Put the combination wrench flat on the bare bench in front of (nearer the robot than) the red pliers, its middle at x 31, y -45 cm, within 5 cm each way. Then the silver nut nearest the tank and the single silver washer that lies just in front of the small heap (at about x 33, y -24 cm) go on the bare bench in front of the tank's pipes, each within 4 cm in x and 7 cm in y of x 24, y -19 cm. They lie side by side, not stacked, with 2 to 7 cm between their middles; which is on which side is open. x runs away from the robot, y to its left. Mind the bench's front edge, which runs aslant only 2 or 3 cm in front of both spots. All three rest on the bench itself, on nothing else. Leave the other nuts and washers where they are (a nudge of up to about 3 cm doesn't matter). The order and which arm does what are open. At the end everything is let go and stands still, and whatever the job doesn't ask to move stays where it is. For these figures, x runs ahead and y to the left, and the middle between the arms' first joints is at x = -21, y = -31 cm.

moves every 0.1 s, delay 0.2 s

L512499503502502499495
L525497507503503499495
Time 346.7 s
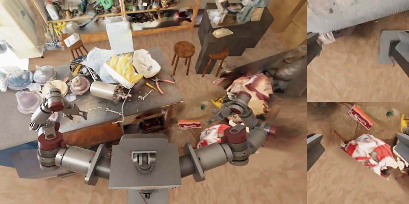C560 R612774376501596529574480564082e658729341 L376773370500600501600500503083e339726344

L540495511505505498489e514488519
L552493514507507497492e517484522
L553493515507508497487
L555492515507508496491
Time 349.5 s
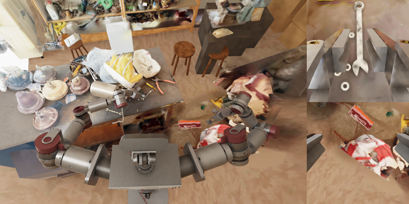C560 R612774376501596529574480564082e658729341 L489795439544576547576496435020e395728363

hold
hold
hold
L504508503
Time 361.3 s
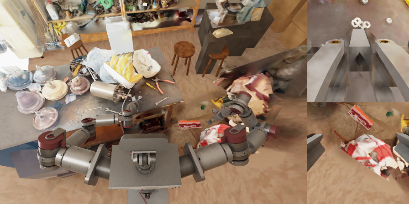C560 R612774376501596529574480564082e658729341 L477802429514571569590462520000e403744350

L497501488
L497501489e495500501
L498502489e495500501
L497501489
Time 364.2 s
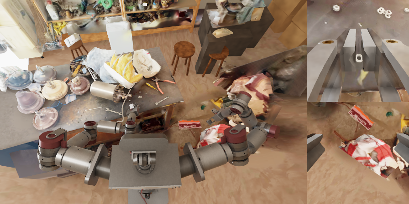C560 R612774376501596529574480564082e658729341 L467798416493566575595481526008e410745346

L487497511508495514508e527488496
L487498512507495514506e527487495
L491501516504497509500
L495508517
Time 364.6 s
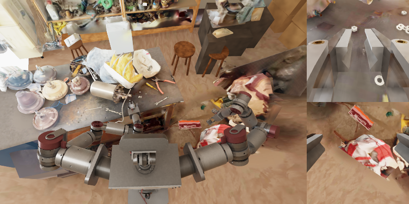C560 R612774376501596529574480564082e658729341 L459798421472552580594499533018e419742344

L496509512
L497507507
L498503504
L499501501
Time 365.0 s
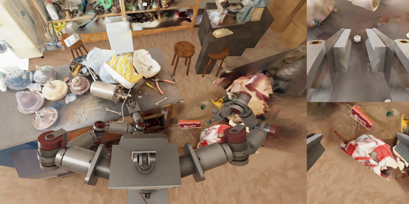C560 R612774376501596529574480564082e658729341 L458801426471551581594501534018e423741343

hold
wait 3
L500501503
L499502505
L498502505
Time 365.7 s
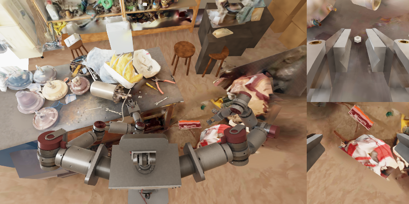C560 R612774376501596529574480564082e658729341 L457801427471551581594501534018e423741343

L497503505
L497503505
L498503505
L499503504e502495504
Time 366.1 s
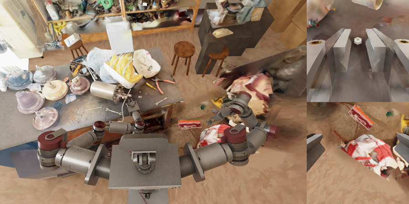C560 R612774376501596529574480564082e658729341 L457803428471551581594501534018e422741344

L499503503e502494505
L499501503
hold
hold
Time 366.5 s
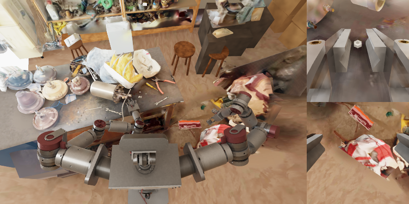C560 R612774376501596529574480564082e658729341 L456803430471551581594501534018e423739345

hold
L500501500500500500487
L500501500500500500487
L499501499500500500493
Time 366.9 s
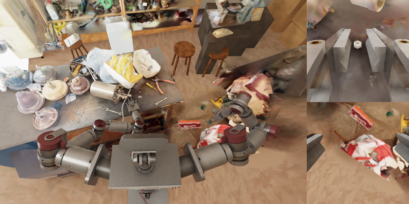C560 R612774376501596529574480564082e658729341 L456803430471551581594501534013e423739345

L500501499
hold
hold
hold
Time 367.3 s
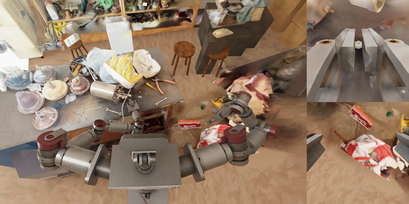C560 R612774376501596529574480564082e658729341 L456803430471550581594501534008e423739345

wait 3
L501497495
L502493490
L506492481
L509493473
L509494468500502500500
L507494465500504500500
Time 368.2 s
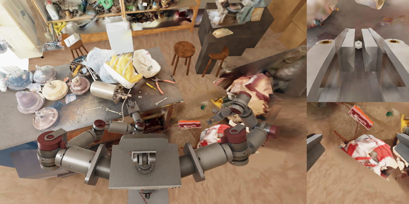C560 R612774376501596529574480564082e658729341 L458801423470551581594501534008e422740344

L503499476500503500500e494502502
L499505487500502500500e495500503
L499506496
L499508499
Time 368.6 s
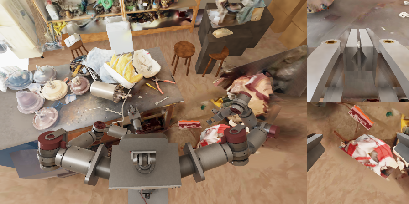C560 R612774376501596529574480564082e658729341 L461800412474551582596500529002e422742343

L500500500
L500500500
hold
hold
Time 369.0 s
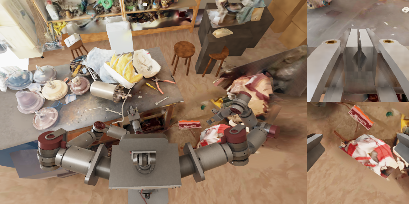C560 R612774376501596529574480564082e658729341 L460802411474551582596501529002e421742343

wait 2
L501492499500500500507
L502485497500500500507
L508479499500500500528
L514475501500500500524
L514477501500500500528
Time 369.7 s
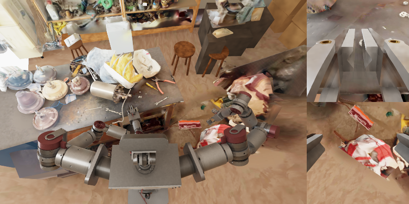C560 R612774376501596529574480564082e658729341 L461797411474551582596501530018e422740344

L512482501501500500517
L507490501501500499509
L503497500e502495504
hold
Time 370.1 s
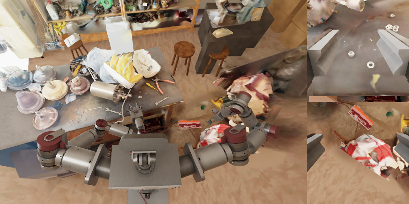C560 R612774376501596529574480564082e658729341 L466790411474551582596501529047e426737345

hold
hold
hold
hold
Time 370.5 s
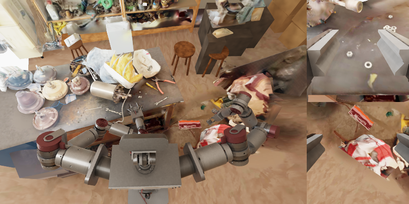C560 R612774376501596529574480564082e658729341 L466790411474551582596500530047e427736345

hold
hold
hold
hold
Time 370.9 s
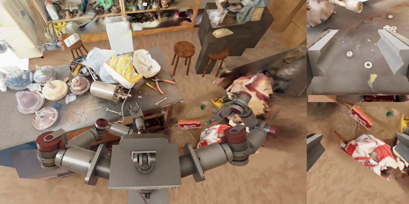C560 R612774376501596529574480564082e658729341 L466790411474551582596500530047e427736345

hold
hold
hold
hold
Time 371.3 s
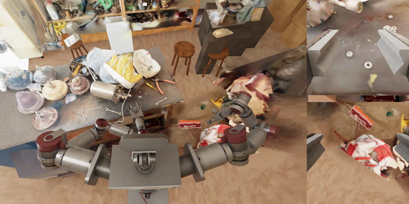C560 R612774376501596529574480564082e658729341 L466790411474551582596500530047e427736345

hold
hold
hold
hold
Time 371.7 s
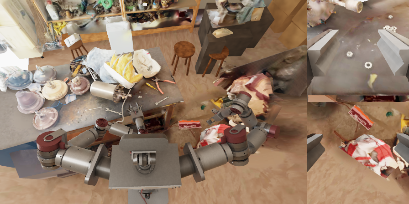C560 R612774376501596529574480564082e658729341 L466790411474551582596500530047e427736345

done
